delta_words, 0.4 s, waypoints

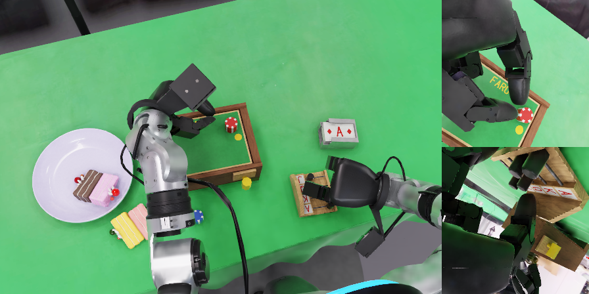R 203 748 241, -29 83 48, -96 -26 -13, 53, tips 12 47 133, 11 111 128, -32 41 64. L -21 603 318, 75 66 -2, 10 -15 -98, 6, tips 7 -79 119, 7 -91 127, -39 -44 57. Camera 771, 0 92 40, 100 0 0

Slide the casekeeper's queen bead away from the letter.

R right 7 down 5 away 2 tipnear 1 close 31t502513499i502492499 L right 1 tipaway 0 close 3t500501500i500499500
